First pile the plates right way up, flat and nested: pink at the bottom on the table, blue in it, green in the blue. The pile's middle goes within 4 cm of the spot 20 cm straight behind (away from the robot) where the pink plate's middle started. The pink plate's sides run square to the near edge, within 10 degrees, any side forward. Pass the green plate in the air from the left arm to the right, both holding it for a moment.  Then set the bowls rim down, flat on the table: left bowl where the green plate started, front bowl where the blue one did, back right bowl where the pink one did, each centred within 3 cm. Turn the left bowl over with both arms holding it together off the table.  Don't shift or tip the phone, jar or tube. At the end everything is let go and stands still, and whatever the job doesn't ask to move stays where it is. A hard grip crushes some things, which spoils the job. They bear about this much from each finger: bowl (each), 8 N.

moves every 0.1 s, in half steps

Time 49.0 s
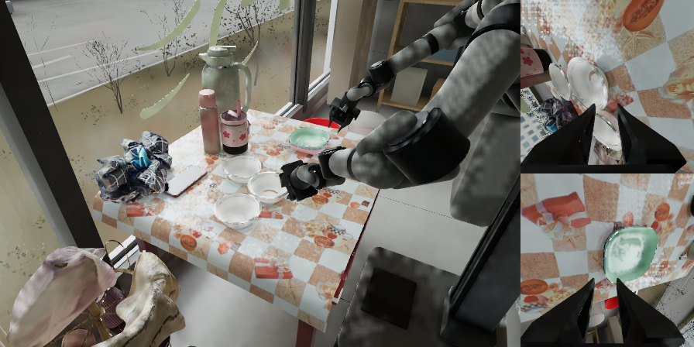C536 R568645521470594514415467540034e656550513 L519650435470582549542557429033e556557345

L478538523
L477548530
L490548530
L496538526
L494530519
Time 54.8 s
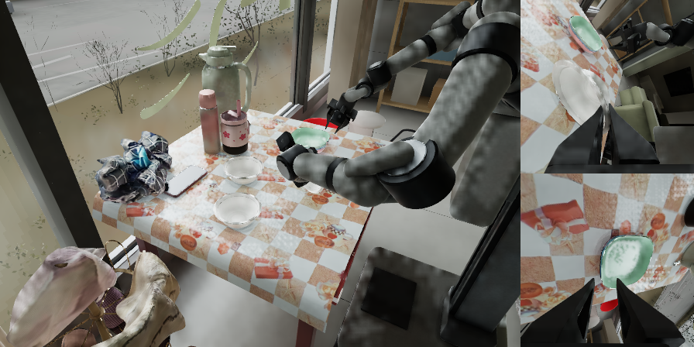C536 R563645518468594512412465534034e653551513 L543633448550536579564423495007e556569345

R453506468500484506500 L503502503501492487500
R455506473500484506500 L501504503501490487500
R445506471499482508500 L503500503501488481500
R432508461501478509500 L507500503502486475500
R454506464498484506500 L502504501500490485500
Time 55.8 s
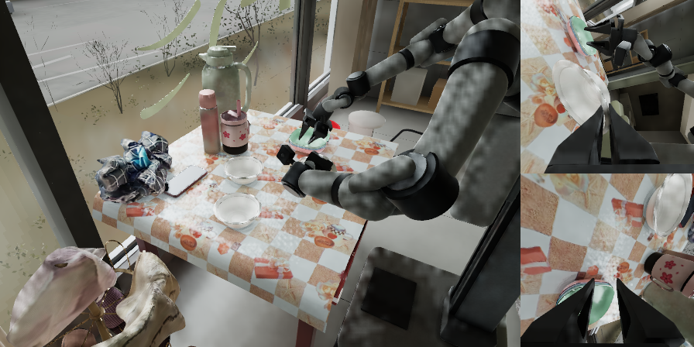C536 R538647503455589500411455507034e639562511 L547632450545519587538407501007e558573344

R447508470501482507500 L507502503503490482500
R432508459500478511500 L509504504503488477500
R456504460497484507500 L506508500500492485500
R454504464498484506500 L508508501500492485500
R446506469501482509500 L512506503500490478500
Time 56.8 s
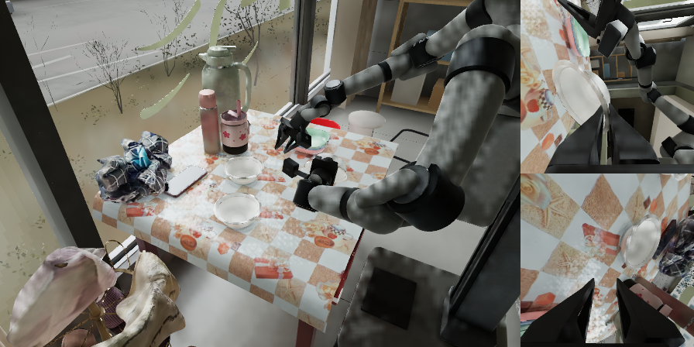C536 R517650491448585490417447483034e624571504 L551632451537504593510400501007e561577343

R471502475498490506500 L506506502501494492500
R475502477498492506500 L506506500500496494500
R480500485498494504500 L504508500499496493500
R483500489 L502504501500496496500
R485500490498496504500 L504508500499498497500
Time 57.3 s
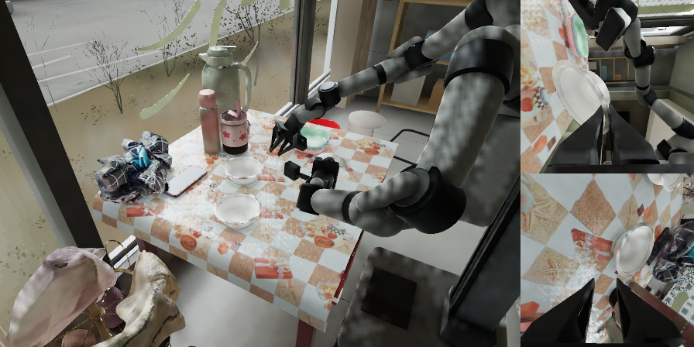C536 R512650487447584486419445478034e620573501 L552632451534501594504400500007e561578343

R487500488498494504500 L504508500499498497500
R489502491 L504504502500498496500
R489502491 L504504502
R489500491498496504500 L504506502499498497500
R492500493 L502506501
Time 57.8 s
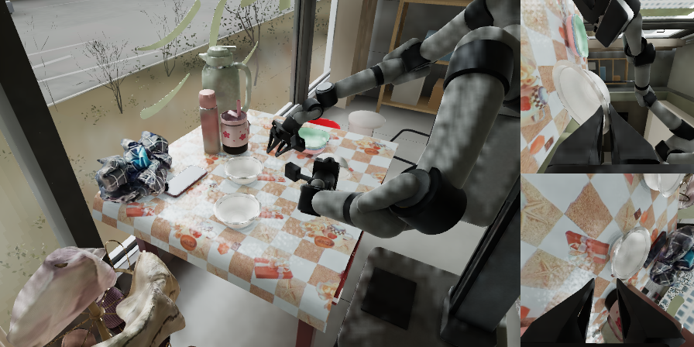C536 R510650486446583485421444476034e618573500 L552632451533500594501400500007e562578342

R495500496 L502506501
R497500497
R497500497
hold
hold
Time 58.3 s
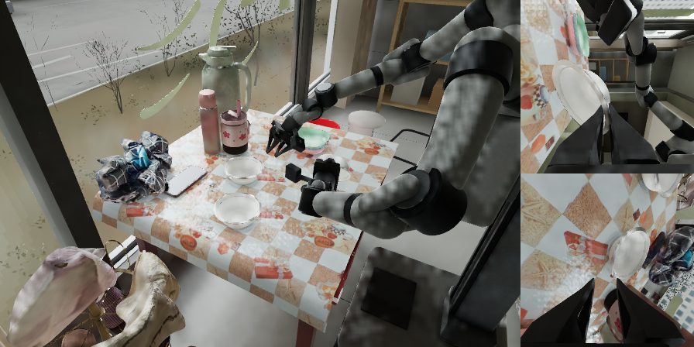C536 R509650486446582484421443476034e617574499 L552633451533500595501400500007e562579342

hold
hold
R487500490 L501520498
R473498481499502502500 L499538497499498497500
R474502479 L499544497
R484510485 L501532503
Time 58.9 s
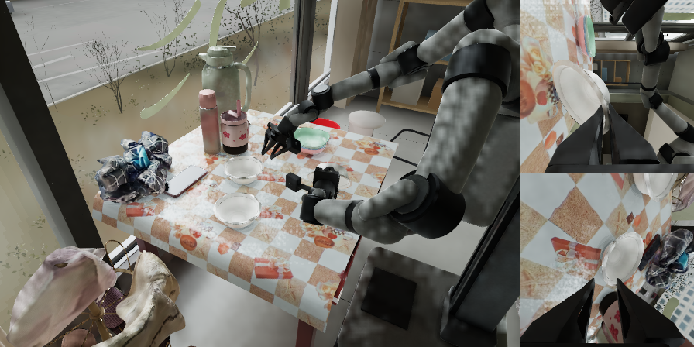C536 R505650482444581483422442476034e614575496 L553640450531501595499400502007e563581343

R484530498 L498506499499502502528
R476542497 L493492495494502504528
R473546487 L492496484484500507535
R470538473 L488498476479500509520
R477526478 L489510469475502509529
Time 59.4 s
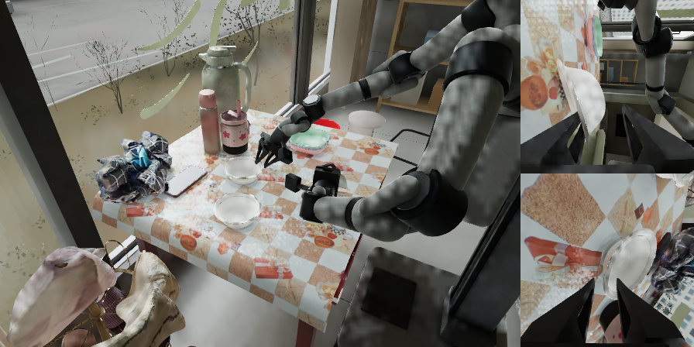C536 R500659483445582485422443476034e606579488 L552641448531513594503401513055e562579342

R483520484 L486516471474500511520
R489514489500500500488 L488520476474500511526
R492508493500500500488 L491526479472502510517
R496504494500500500480 L490534483474502511510
R500500500500500500488 L491536485477500510500
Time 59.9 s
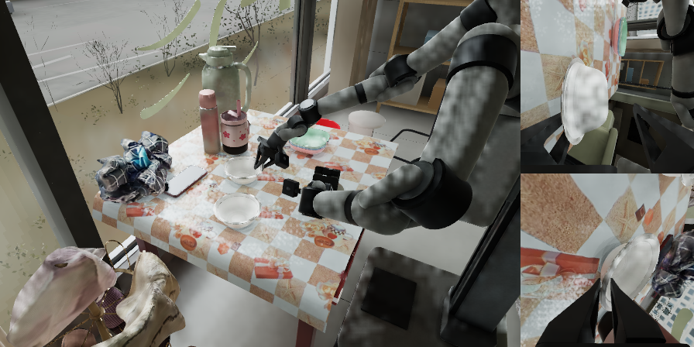C536 R497662481445582485422443476011e602579483 L550649442530537588512407536085e561574341

R502500501500500500494 L494538489482500508500
L496538490485500505500
R501480503 L494526493490500504500
R502462501 L497516497494502504500
R509440510 L491506479
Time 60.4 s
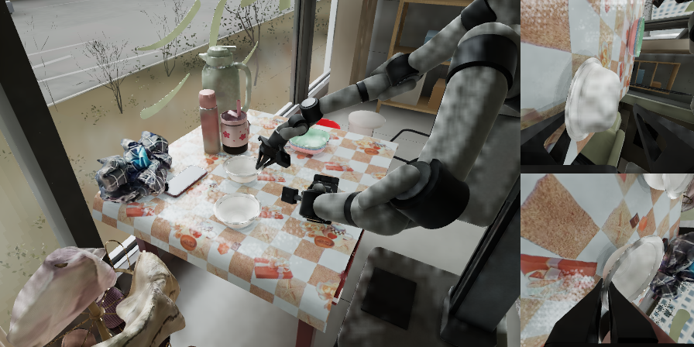C536 R498660478445582482422442477008e603579485 L549655439528547584514412545085e561575342

R511424520 L484500459
R510448523 L485494468
R507482520 L482486460
R506502511 L483476463
R507504505 L485476468
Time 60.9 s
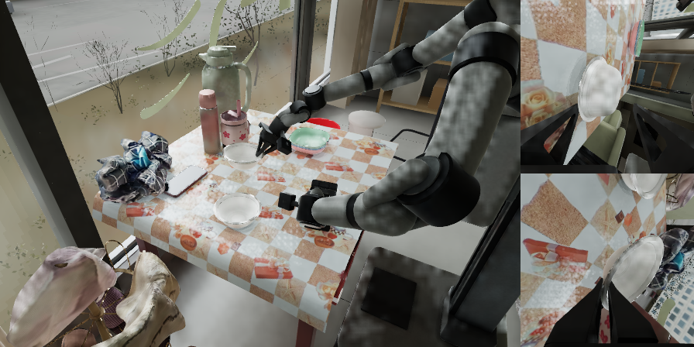C536 R498648480443581483423441477008e608575492 L546655431528547584514412545085e561571339

R506504507 L487474473
R506504507 L492470484
R503502503 L493470486
L492476488
L495480491
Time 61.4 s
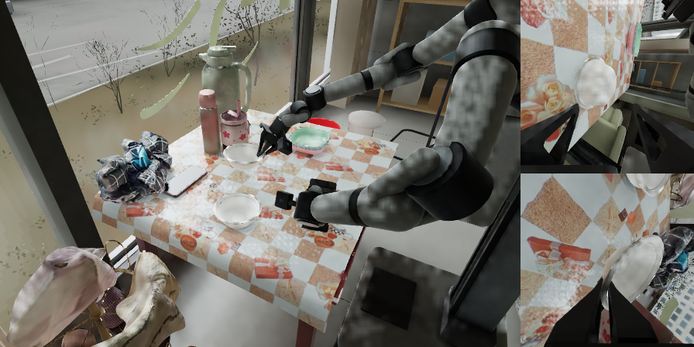C536 R499649481444582484422442477008e608575492 L544650426527548583516412546085e562565336

L497482492
L498484495
L500484496
L500484496
L500484496
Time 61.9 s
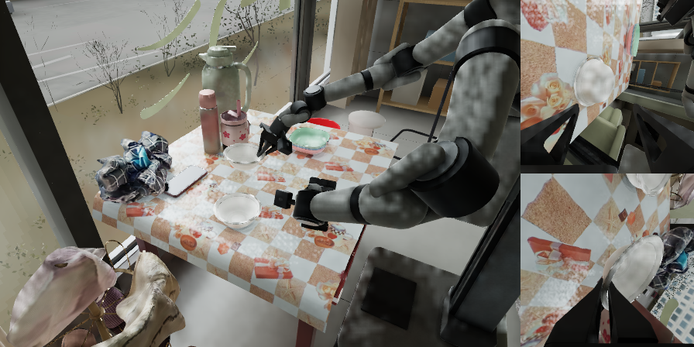C536 R499649481444582484422442477008e609575492 L543648424527548583516412546085e562563335

L500488496
L501490498
L502492501
L504494502
L504494502
L501494503
L499494502
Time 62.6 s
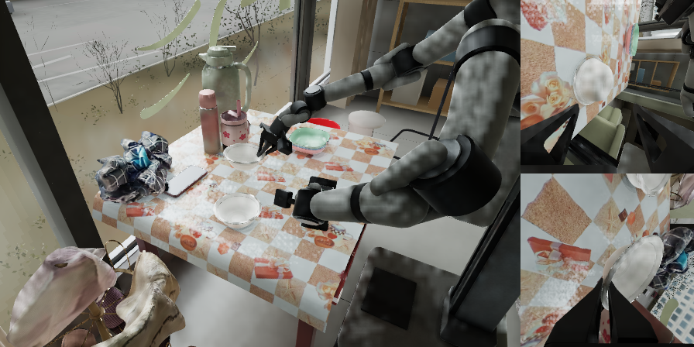C536 R499649481444582484422442477008e609575493 L543646424528548583516412545085e562562334

hold
hold
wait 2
R516494504487506490500
R532488506474514483500
R540484512472518480500
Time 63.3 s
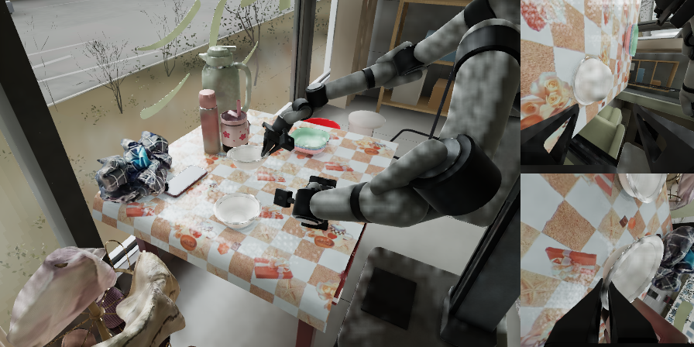C536 R504648480450584478416447488008e611574495 L543646424528548583516412545085e562562334

R540482518473520481500
R541486517472518480500
R539486516471518482500
R541488517471520482500 L491502496497510512460
R542488513472518480500 L481502494494518526460
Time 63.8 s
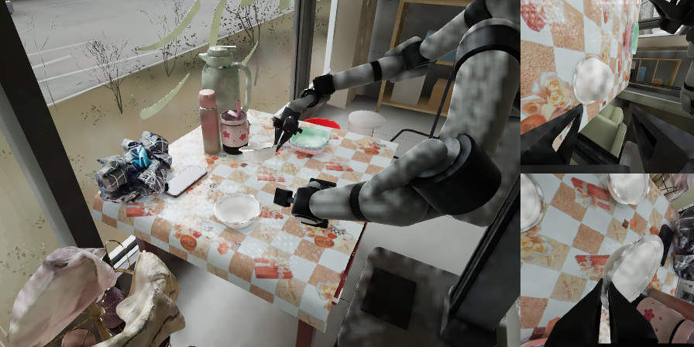C536 R514644483461584463408463514008e618573501 L543647423529550582521413546062e562561335

R542490513472518480500 L473502493493524534463
R542488515472518480500 L469500496493524534483
R542490513472518480500 L473500498494524532500
R542490513472520480500 L476498501494524532500
R542490513469520481500 L476498501494524532500
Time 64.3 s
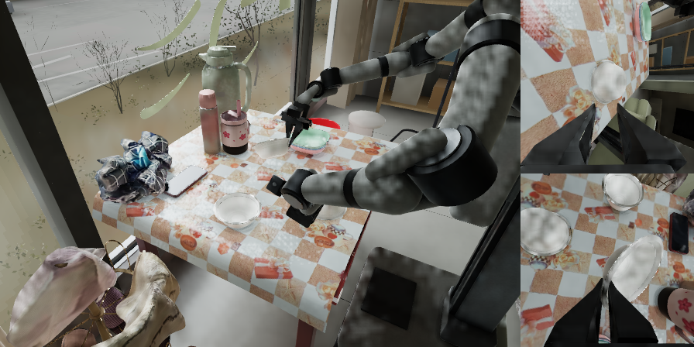C536 R524641485468579447408487536008e625571505 L536648420529564571552427544034e560559336

R542490513469518481500 L472498499493524534500
R543492515472518480500 L472498499495524535500
R542492513472518480500 L474498500495526533500
R540492512472518480500 L474500500494526532500
R540492514472520480500 L474500500494524532500
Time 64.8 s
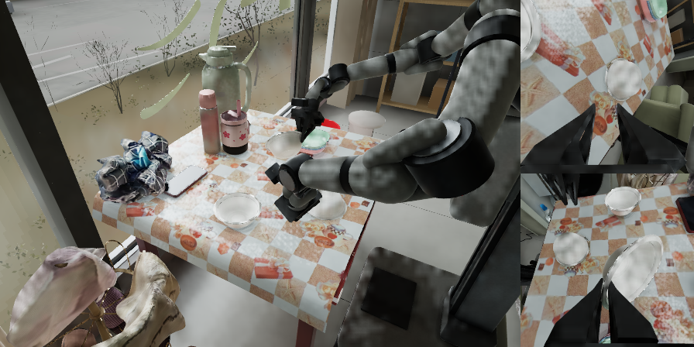C536 R534638487472568432415515550008e632570508 L529648418523577560578449535034e559556337

R542492513472520480500 L478500502495524533500
R542492513471518482500 L479502498494526532500
R542494513471518482500 L477502497494526532500
R542494513472518480500 L475500498494524532500
R543494511472518480500 L478500500494524532500
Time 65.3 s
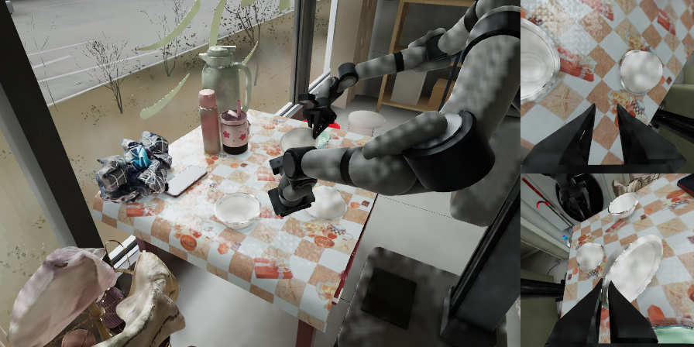C536 R545636489471553421428543555008e639569510 L523649416513585550595474519034e559554337

R540492514471518482500 L478502500494526532500
R542494515472518480500 L477502499495526533500
R542496513470518479500 L475500498495524533500
R542496513472520480500 L479502498494524532500
R542496513472520480500 L475500498493524534500
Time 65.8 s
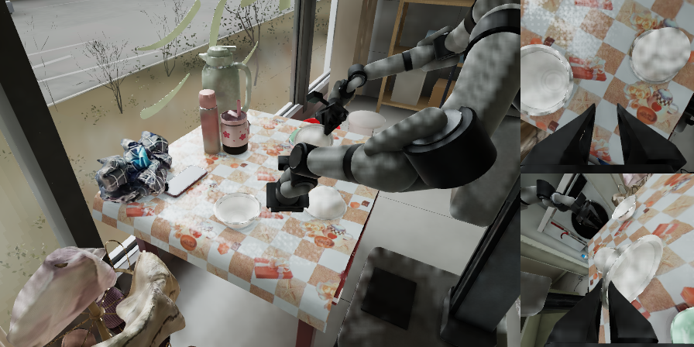C536 R555634491465537414447568550008e645568512 L517649415499590543600502498034e559553337

R543498515472518480500 L475500498493524534500
R542498515472518480500 L475498498494526532500
R542498515472518480500 L475500498494526532500
R543500515472518480500 L475500498495524533500
R544500514470520479500 L476502497495524533500
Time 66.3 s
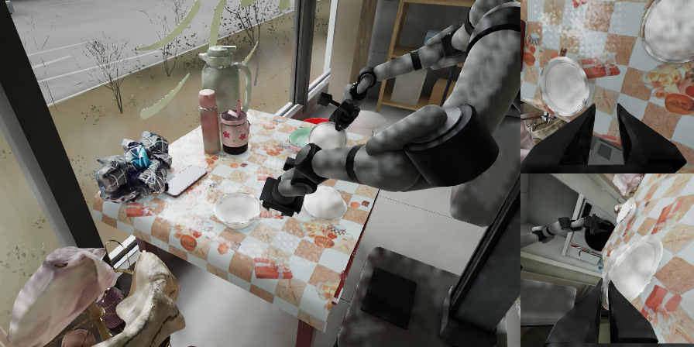C536 R565631493457520412467587536008e652567513 L511649414483590539593528476034e559553337

R543504515470520479500 L476502495494524532500
R548506515472518478500 L476500497493524534500
R546508514472518478500 L472500495493524534500
R542506515473518481500 L476502497492524529500
R535506514476516484500 L480502496495520524500
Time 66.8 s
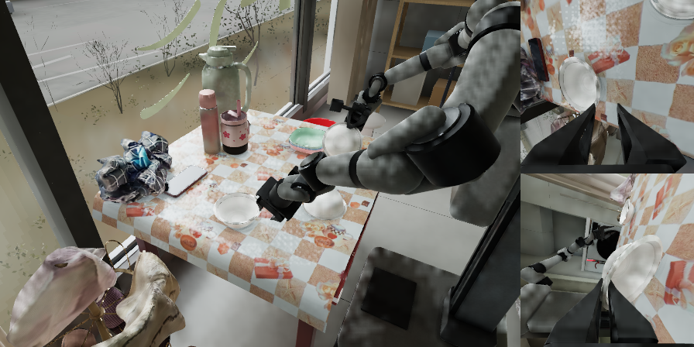C536 R574631496446506416487598516008e657565513 L504650412467587538576548456034e560553337

R530508512482512486500 L485500500496516520500
R516506509490508492500 L494500504499510513500
R512504507492506493500 L496502505500508511500
R515504506492506493500 L494502504500510511500
R517506507492506493500 L496504500498510510500
